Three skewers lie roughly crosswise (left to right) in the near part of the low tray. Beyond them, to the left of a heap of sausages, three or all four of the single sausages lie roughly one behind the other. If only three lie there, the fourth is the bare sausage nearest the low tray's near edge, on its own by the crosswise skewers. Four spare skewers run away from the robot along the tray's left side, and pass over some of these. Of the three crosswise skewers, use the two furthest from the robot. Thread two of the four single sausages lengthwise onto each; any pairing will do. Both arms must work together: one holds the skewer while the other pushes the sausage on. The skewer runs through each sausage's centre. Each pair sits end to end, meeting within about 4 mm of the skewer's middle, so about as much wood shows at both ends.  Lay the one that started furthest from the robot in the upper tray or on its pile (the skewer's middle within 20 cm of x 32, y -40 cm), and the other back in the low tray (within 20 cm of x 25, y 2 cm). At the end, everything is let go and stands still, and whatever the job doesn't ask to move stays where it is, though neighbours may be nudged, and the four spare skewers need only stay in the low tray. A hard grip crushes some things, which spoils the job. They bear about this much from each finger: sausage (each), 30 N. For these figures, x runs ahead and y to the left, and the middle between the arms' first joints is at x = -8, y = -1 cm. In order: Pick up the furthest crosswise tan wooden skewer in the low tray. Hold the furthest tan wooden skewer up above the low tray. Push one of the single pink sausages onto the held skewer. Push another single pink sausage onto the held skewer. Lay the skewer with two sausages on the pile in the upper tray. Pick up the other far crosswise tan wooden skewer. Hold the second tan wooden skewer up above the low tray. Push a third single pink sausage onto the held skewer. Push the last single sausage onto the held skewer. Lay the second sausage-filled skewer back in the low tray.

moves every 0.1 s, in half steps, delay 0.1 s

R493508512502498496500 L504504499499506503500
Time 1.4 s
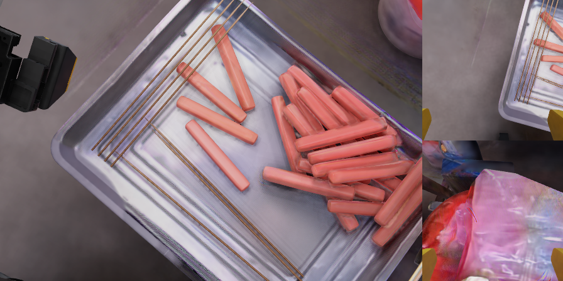C575 R608651185536556574590500457094 L449630308518589543591501459094

R488518522503494491500 L510508501498510504500
R475526545508488483500 L518516502498520508500
R466522565509484473500 L527522504496528512500
R468510564509484470500 L527522501498528511500
R468504568513482468500 L528522503497532514500
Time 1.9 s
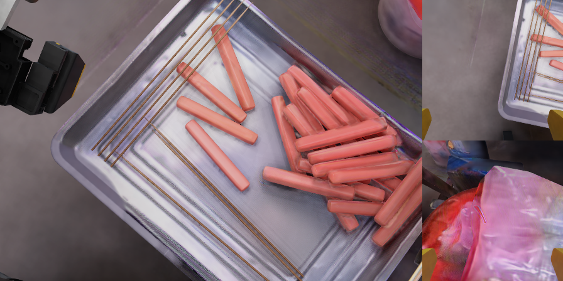C575 R604659191534553578593496463094 L451632308519590539587503451094

R469506573515480464500 L532524501498536516500
R470502567515482469500 L530522502499534513500
R468496568514480467500 L530524502500536514500
R467494574517478463500 L533526503500540514500
R469492563514480470500 L530522502499534513500
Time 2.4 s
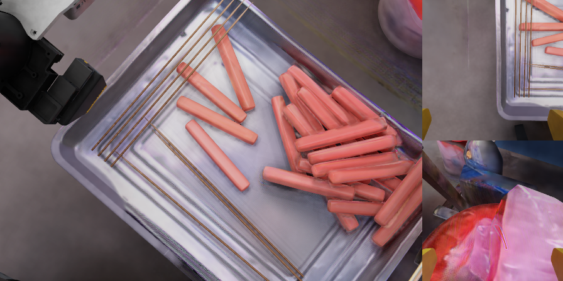C575 R598664204531542585595481475094 L457636308520592533574508434094

R465490563516480470500 L531526499500538514500
R463492567516478466500 L535528499500540514500
R466490558515482471500 L528522499499534513500
R459488558516480473500 L529526498499536513500
R452490562516476470500 L533528495500540514500
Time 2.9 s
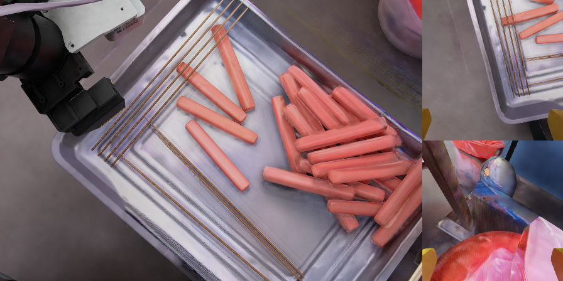C575 R591666217524530592592462488094 L463642307518595526555511417094

R459490551515480479500 L528522496500534512500
R453488549515478479500 L530526495499536513494
R447490554516474473500 L534528494499542513494
R453490542512480478500 L528524496499534510500
R447486539513478480491 L529526493499538510482
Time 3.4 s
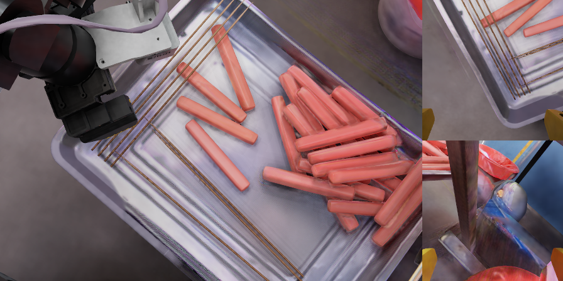C575 R582668227514522597585447500094 L469646306516597520535513407089

R438488545515474479491 L534530490499542513482
R427488550516468473469 L541536485498550516481
R422484548515466476473 L542540484498552516489
R423482543515464479479 L538538482498554516494
R422480539514464481491 L538536482497554514500
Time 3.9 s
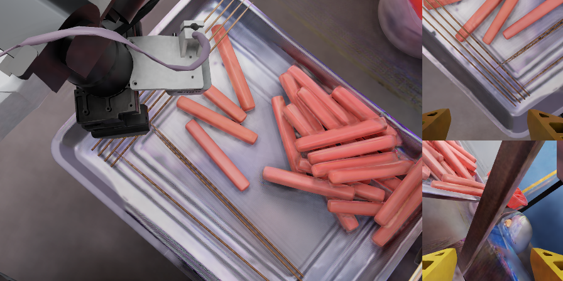C575 R570667237497515599568428512058 L476652303513598513507512401061

R424478533516464480495 L539538479497554514500
R423474531515464479500 L538540478497554514500
R425472527514464481500 L537540476497554514500
R425472525513462484500 L536538474497554514500
R428472521513462484500 L535538473496554512500
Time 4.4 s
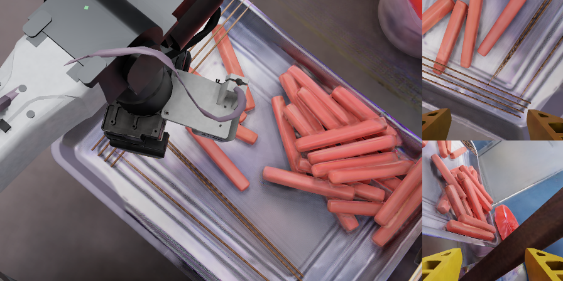C575 R556662245474509596546414520051 L483660298508599506473508404061

R428472521515462483500 L534540471496556512500
R430470521517462479500 L532540472496556512500
R428474518513462484500 L531540470496556512500
R430482517510462489500 L527544473497550509486
R431484519513462484500 L524548475497544509486
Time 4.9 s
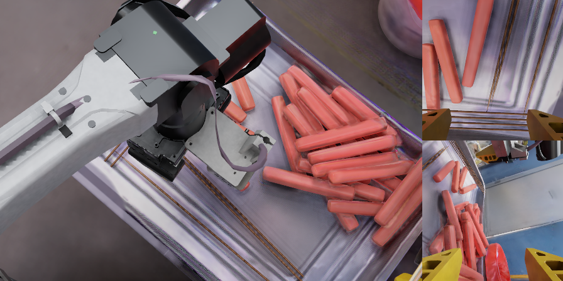C575 R541657250448505585523405520051 L490668291501600501439501421053

R432488520520464480500 L514554481497530507464
R433496518520468482500 L507556488499520506470
R451512508503480498500 L502542492498512504486
R460520505496488505494 L501528494498508504489
R464518504500492500494 L504518495498506501490
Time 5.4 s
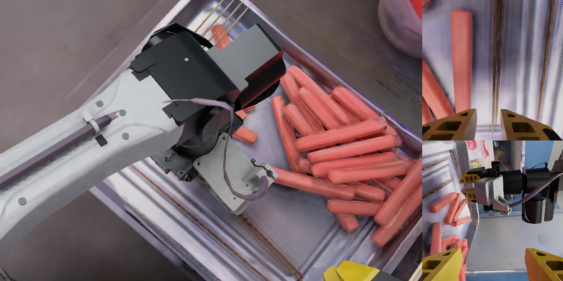C575 R529655254431502572504400506049 L492676289498600500430499428014

R466516503499492503500 L504516495
R473516503499494503500 L504516495
R478514503496498505500 L504514495
R485512503493500504500 L504512495
R488510503495500503495 L504510495
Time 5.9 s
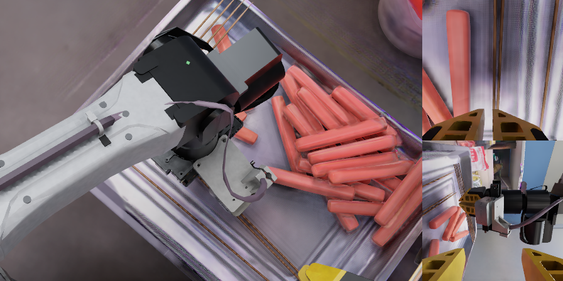C575 R522657253425501566500400501046 L492678290498600500430499429005

R488508500498500501495 L504508495
R486508500501500502500 L504508495
R486510500501500502500 L504508495
R489510502496502505500 L502506496
R495508503493504504500 L502504499
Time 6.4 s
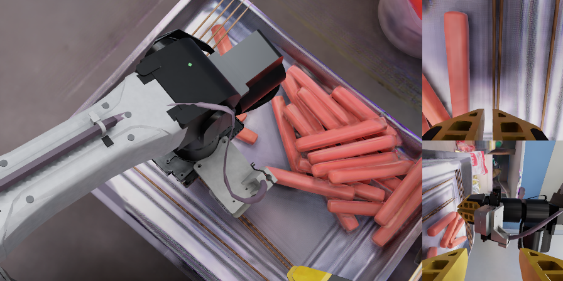C575 R519658253423500564499400498041 L492679289498600500429499430005

R499504503493504504500
R499502503495504503500
hold
hold
hold
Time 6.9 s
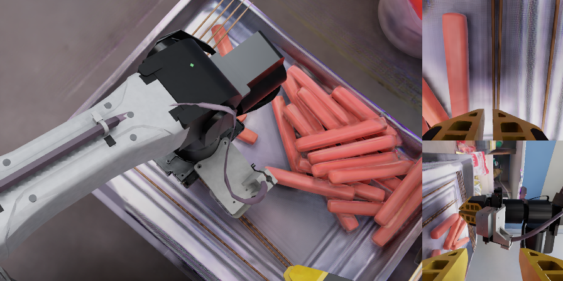C575 R518659253423500564500400500041 L492679289498600500428498430005

hold
hold
hold
hold
hold
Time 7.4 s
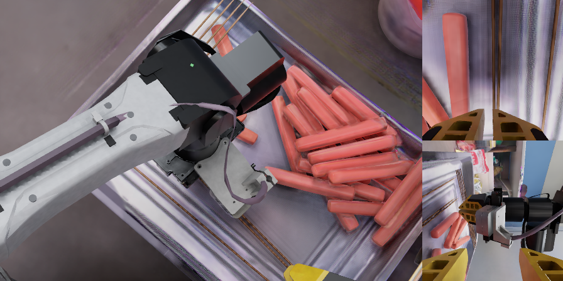C575 R519659253424500565501400501041 L492679289498600500428498430005

R500498500 L502506499
R500494500 L501510497
R500490500 L499516498
R500486500 L499516498
R501484502 L499516498
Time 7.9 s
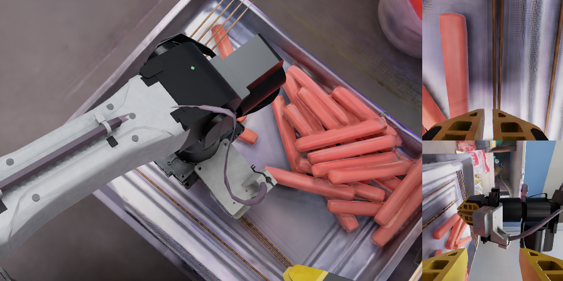C575 R518659253424501565501400503041 L492681289498600500428499430005

R502482503 L499514498
R503480505 L499514498
R503476505505500497500 L501514497
R504476507507500496500 L501508497
R504476507508500495500
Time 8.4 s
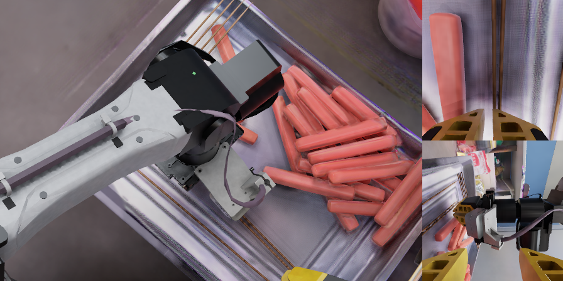C575 R518658252424501565502400504041 L492684289498600500428498430005

R505480508508500495500
R505480508508500495500
R505480508508500495500
R505480508508500495500
R503486505507500496500
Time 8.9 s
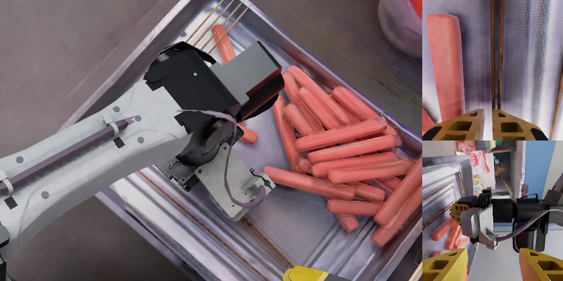C575 R518657253424501565502400503041 L492684289498600500428498430005

R502494503
hold
hold
hold
hold
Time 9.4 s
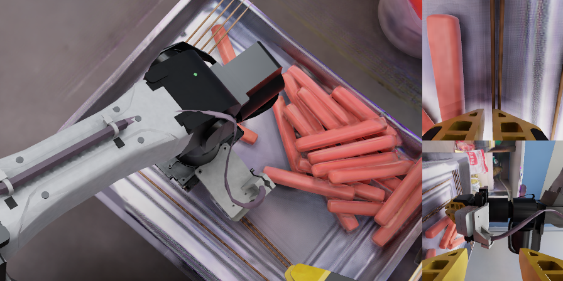C575 R518656253424501565500400501041 L492684289498600500428498430005

hold
hold
hold
L500500500500500500495
L500500500500500500495
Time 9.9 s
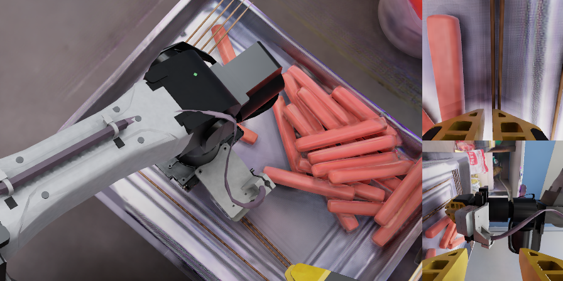C575 R519656253424500565500400501041 L492684289498600500428498430000

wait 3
L497504499
L496506498
L494510494
L494510494
L495504496
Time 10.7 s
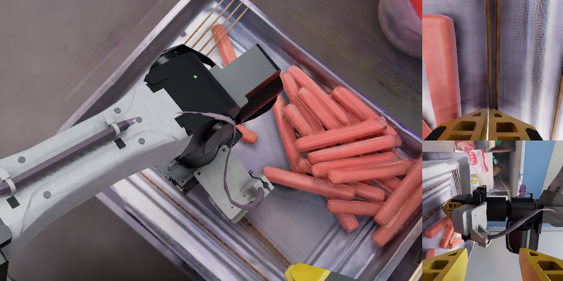C575 R519656253424500565500400501041 L492686288497600499428498430000

L498500497
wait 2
L501500502
L506500506
L511500510
L513500513
L518500517
L523500521
L520500520
L519500519
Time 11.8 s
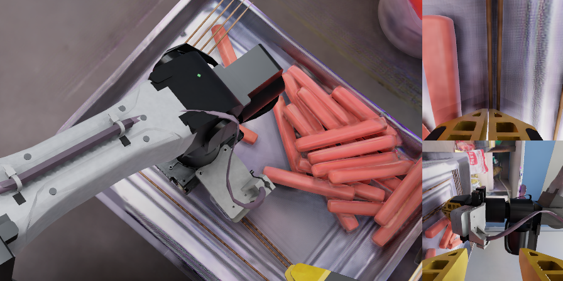C575 R519656253424500565500400501041 L492686289497600499428497430000

L510494512
L508490509
L507486507
L503484505
L502480503
L500476500
L501476502503500498514
L501476502503500498509
L502476503504500495505
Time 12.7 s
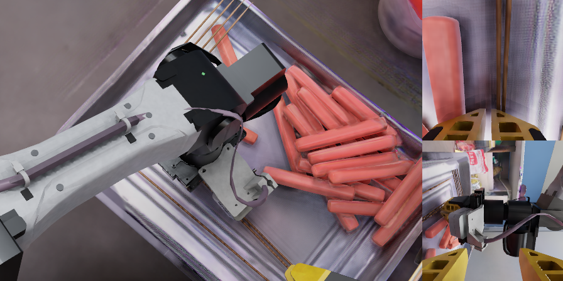C575 R519656253424500565500400501041 L493687289496600498428496431007

L503478505504500495500
L503478505504500495500
L503478505504500495500
L504482507504500495500
L507486507
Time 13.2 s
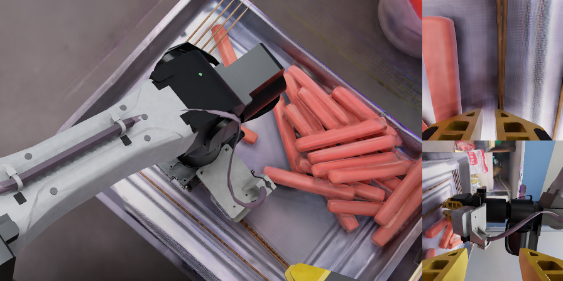C575 R519656253424500565500400501041 L492685289497600499428497431009

L503492505
L502498503
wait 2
L487500506
L476502511
L467502512
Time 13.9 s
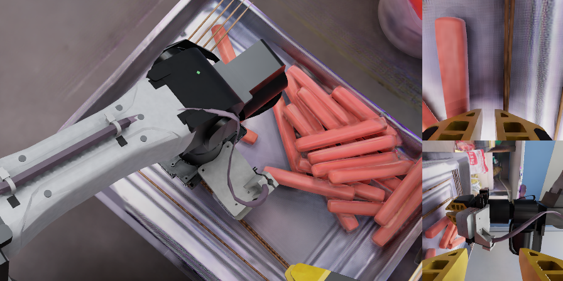C575 R519656253424500565500400501041 L493684290499600500428499431009

L462508511
L461516506
L463520502496502505500
L467520500496502505500
L470522498496502505500
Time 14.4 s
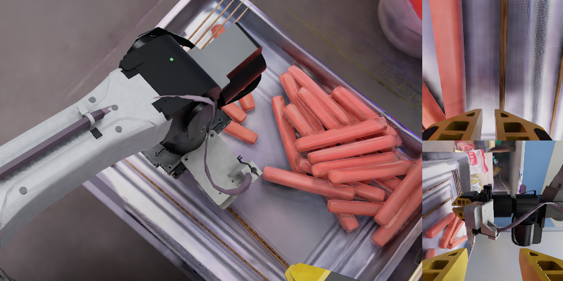C575 R519656253424500565500400501041 L488682293500600501428501430009

L470526498496500505500
L475526497496500505500
L479526497
L482526495
L484524494
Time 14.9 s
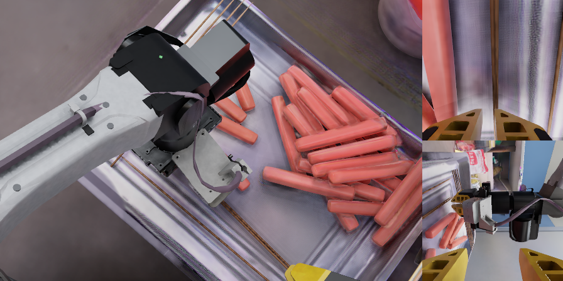C575 R519656253424500565500400501041 L486683293500600501428500431009

L484522494
L485520495
L485520495
L485520495
L484520494
L488514496
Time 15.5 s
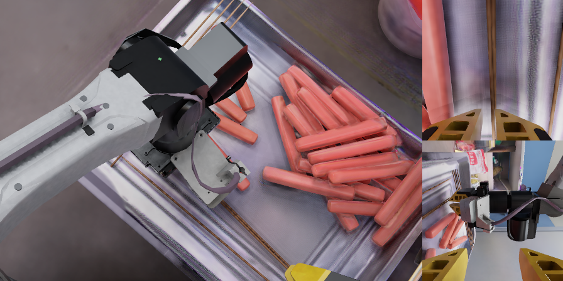C575 R519656253424500565500400501041 L485685293499600500428499431009

L493508497
L497504499
hold
hold
hold
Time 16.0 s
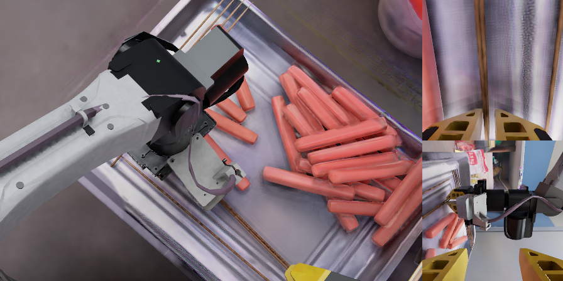C575 R519656253424500565500400501041 L484686292498600499428498431009

hold
L502500503
L506500506
L509500511
L513500513
L513500513
L518500517
L523500521
L520498520
L519498519
L519498519
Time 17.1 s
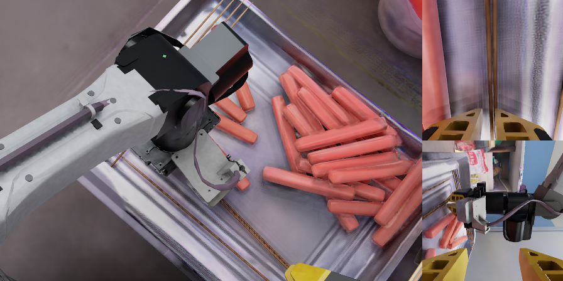C575 R519656253424500565500400501041 L486686294498600499428498431009

L518498517
L514498515
L513498513
L513498513
L512498511
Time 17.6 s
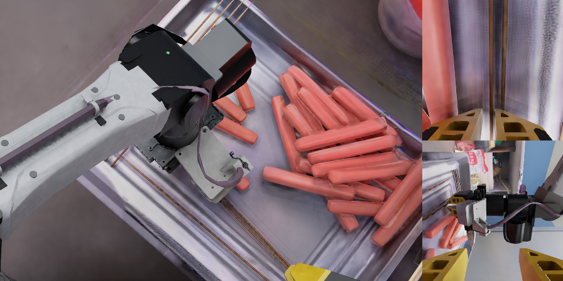C575 R519656253424500565500400501041 L486686295498600499428498431009

L512498511
L507500507
L505500504
hold
hold
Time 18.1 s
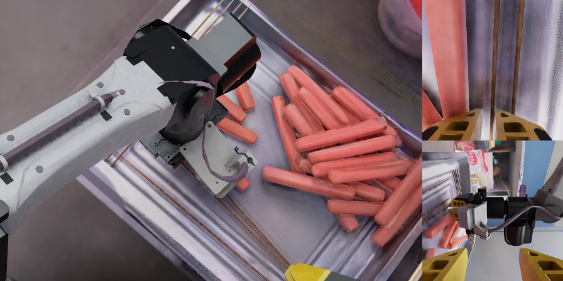C575 R519656253424500565500400501041 L488686296499600500428499431009

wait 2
L503506493
L506510487500504500500
L506510487
L505512482
L507516478499506503500
L508518476498506501500
L510520472497506499500
L511524469496506501500
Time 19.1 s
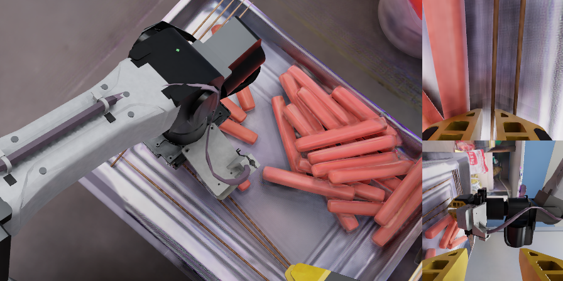C575 R519656253424500565500400501041 L488686296497600502427499432009

L513526465494506499500
L511526466493504497500
L511526466491504497500
L511526466491502497500
L511526466489504498500
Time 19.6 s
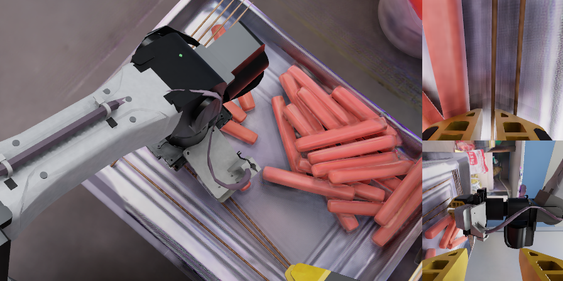C575 R519656253424500565500400501041 L488686296496600504426500433009

L510526465489504498495
L511526466489504498495
L514524467490502495500
L514526470490502495500
L513526468490502495500
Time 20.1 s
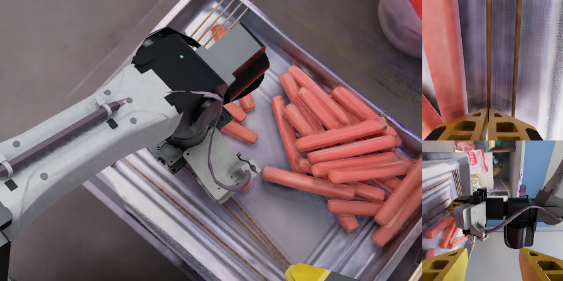C575 R519656253424500565500400501041 L488686296496600504426499433000

L513526468490502495500
L513526468490502495500
L513526468490502495500
L513526468491502497500
L513526468491502497500
L513526468490502495500
L513526468490502495500
L513526468490504495500
L513526468490504495500
L506510484490502495500
L501496497490502495500
L502492499490504495500
L508490497491504494500
L509486492495504496506
L510484489498502497506
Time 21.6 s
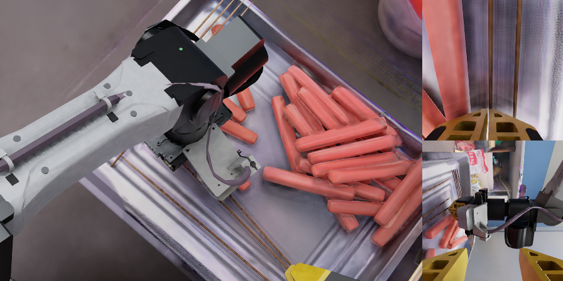C575 R519656253424500565500400501041 L489685296497600501425498434000

L513488487498502497508
L515492483498502497507
L517496479
L519496478
L517498479
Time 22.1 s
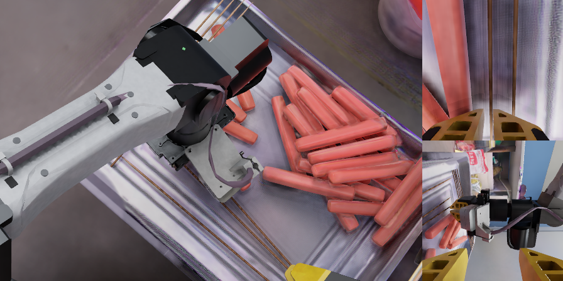C575 R519656253424500565500400501041 L490684295497600501424498435006

L517498479
L514498481
L512498485
L508498487
L507498488
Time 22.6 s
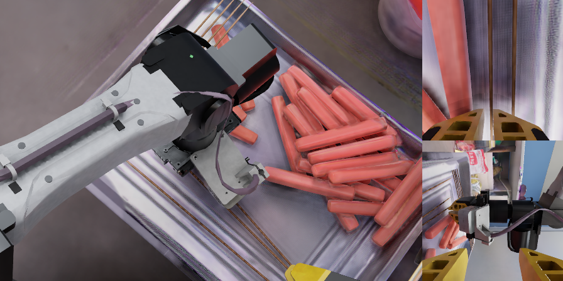C575 R519656253424500565500400501041 L491684294497600501425498434006

L507498488
L507498488
L506498491
L503498493
L501498497
hold
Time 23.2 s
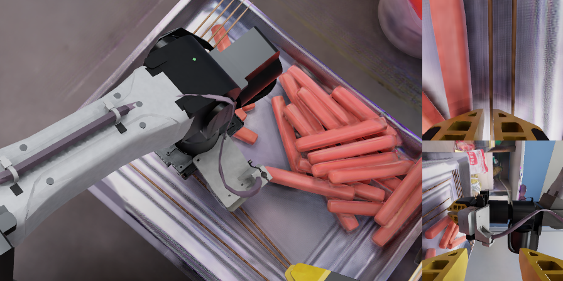C575 R519656253424500565500400501041 L492684292498600500425498434006

hold
hold
L499498498502502499507
L499498498502502499507
hold
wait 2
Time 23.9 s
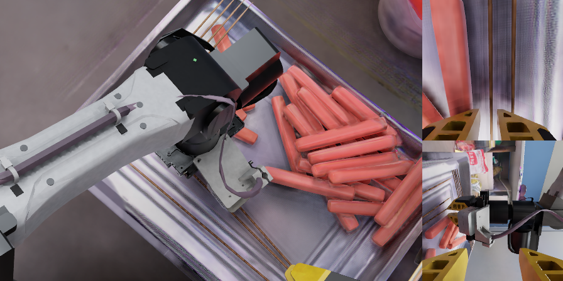C575 R519656253424500565500400501041 L492684292498600500425498434012

hold
L496510498
L496518498
L497520499
L497520499
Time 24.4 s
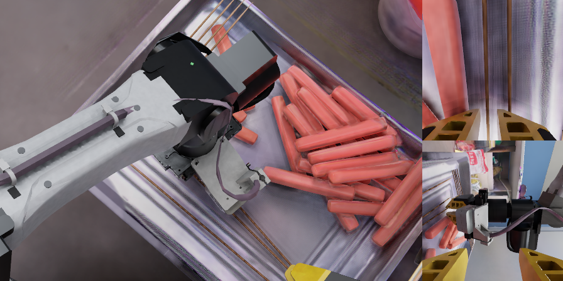C575 R519656253424500565500400501041 L491685292498600500425498434012

L497516499
L497516499
L499518498
L499520498
L497520499
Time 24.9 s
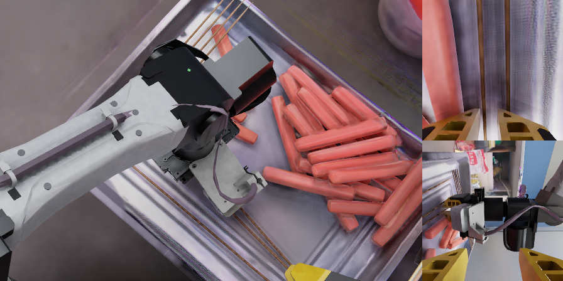C575 R519656253424500565500400501041 L491687291499600501425500434012

L497518499
L499518498
L499518498
L497518499498500504495
L497518499498500504495
L497518499496500505495
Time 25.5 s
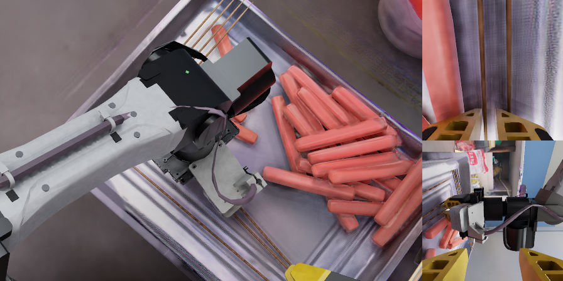C575 R519656253424500565500400501041 L491687291500600501425500434008

L497514499496500505495
L500512500
L501512502
L501512502
L501512502
L501512502498500504507
L501512502
L501512502
L501512502
L501512502
L501512502
L501512502
L501512502
L501506502
L501500502497500502500
L503492501496500501500
L504484502
L509482496496500498500
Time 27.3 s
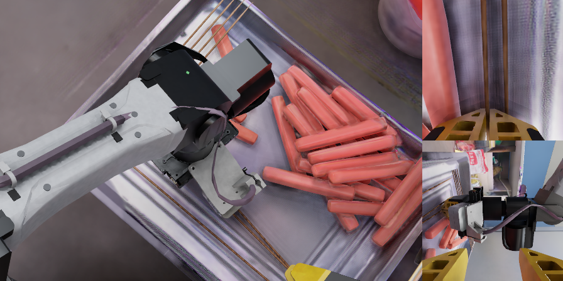C575 R519656253424500565500400501041 L491688291498600500424499434001

L516480492
L527474487
L534468483
L531450489506498498500
L525436498512496504500
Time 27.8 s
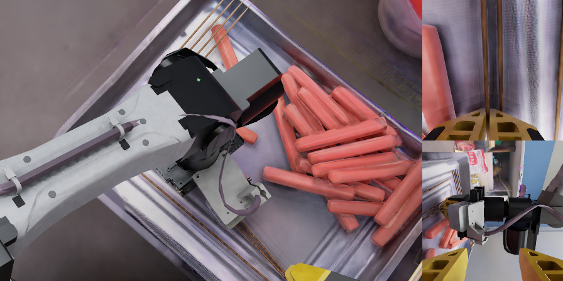C575 R519656253424500565500400501041 L492686287497600498423496436001

L517430511518496505500
L510432522523494506500
L485444521519494504500
L470452517516494502500
L446456504512496500500
